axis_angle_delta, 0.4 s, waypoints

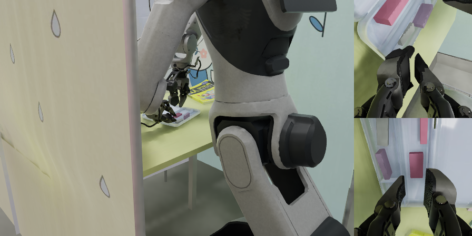R 330 -45 53, -4 13 -99, 97 24 -1, 24. L 268 37 42, -9 -86 -50, -10 -49 87, 0. Camera -629 860 484, 68 -64 -35, -69 -73 0

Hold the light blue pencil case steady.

right position: 0.0 -0.2 -0.4; rotation: 0.00 -0.78 0.63 0.4; gripper: 2.3
left position: 0.0 -0.2 0.0; rotation: 0.46 -0.88 -0.08 0.2; gripper: 0.0
